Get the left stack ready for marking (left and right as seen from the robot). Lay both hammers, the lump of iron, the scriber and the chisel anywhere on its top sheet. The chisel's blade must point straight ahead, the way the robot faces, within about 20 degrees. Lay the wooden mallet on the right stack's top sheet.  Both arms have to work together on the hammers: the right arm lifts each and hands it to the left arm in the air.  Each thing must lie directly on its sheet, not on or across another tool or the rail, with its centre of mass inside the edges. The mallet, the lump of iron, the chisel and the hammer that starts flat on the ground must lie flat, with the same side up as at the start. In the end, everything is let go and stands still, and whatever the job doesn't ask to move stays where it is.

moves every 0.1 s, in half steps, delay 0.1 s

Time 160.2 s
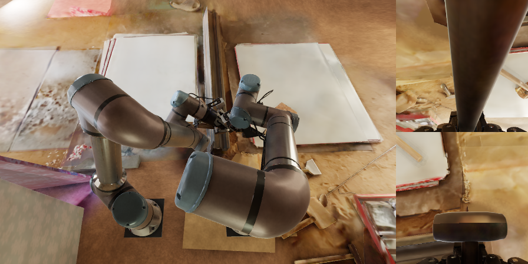C560 R548719378500600498487498401022 L541718379579560489513500599024

L500500500500500500478
L500500500500500500478
L500500500500500500478
hold
R500500500500500500524
R500498500500500500524
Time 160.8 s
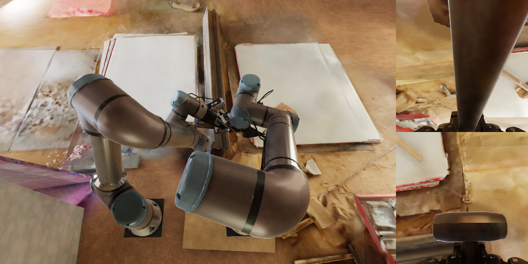C560 R548719378500600498487498401022 L541718379579560490512501599023

R500498500501500502524
R500498500501500502524
R500486500500500500516
R503474501
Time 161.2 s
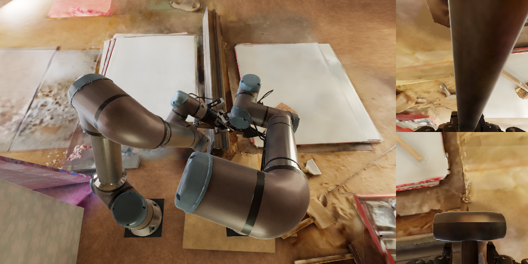C560 R548719378500600499487499401046 L541718379579560490512501599023

R521444496500508500500
R541418492500514500500
R583414482499532498500 L488498508500496500490
R618416475499546498500 L479500516500494500490
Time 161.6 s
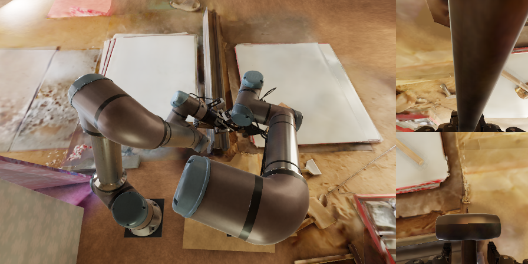C560 R550713378500600498485498401046 L541718379579560490512501599023

R652438466498560496500 L449502540500482500490
R675458459498568496500 L422506563502474499490
R689480456497574495500 L389510589502462499490
R696496452497578495500 L362512612502452499490
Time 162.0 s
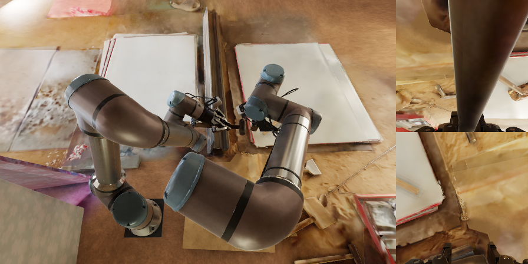C560 R569705374500600498460498408046 L535718384580560496505500600023

R699510449497580495500 L344516624500446500490
R700520446498580496500 L332520632498442501490
R697526436498582496500 L328520637498442501490
R691530426496584497500 L324522639498440501490
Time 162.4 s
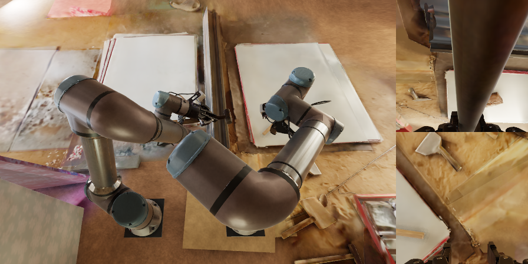C560 R593706368501600497432498427046 L516720400579560514483500598023

R681532410496586497500 L322524640501440502490
R673534399495588498500 L322524640501440502490
R661534385495588498500 L322524640501440502490
R651536374495590498500 L322526640500440500490
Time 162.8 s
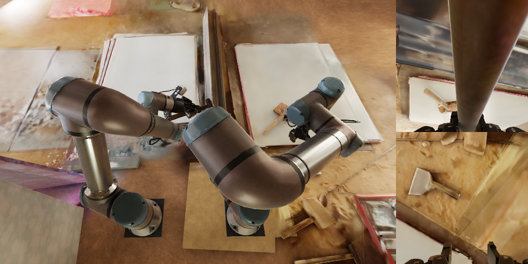C560 R612709359501600495413498451046 L498722414574560530462500592023

R640536362495590498500 L321528640500440500490
R631536353495590498500 L321530640500440500490
R617536343495590498500 L321532640500440500490
R608536336493590499500 L321534640500440500490
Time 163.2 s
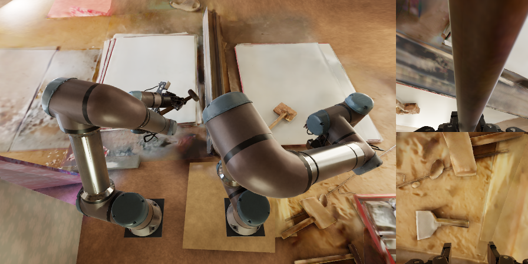C560 R629713343499600493401498487046 L477725431564560548440500580023

R596536329494590501500 L321538638500440500490
R589536323494590501500 L321540638500440500490
R579536317494588501500 L321544638500440500490
R572536314495588503500 L323548637500440500490
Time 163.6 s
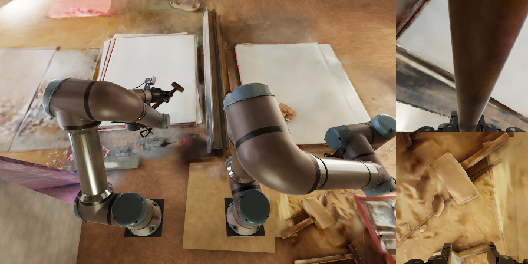C560 R642717323496600492403498524046 L456730448550561562422500563023

R566536310495586503500 L323554637500440500490
R561538309495586503500 L324558634500440500490
R560540307496586502500 L324564634501442502490
R558544308496584502500 L325570631501442502490
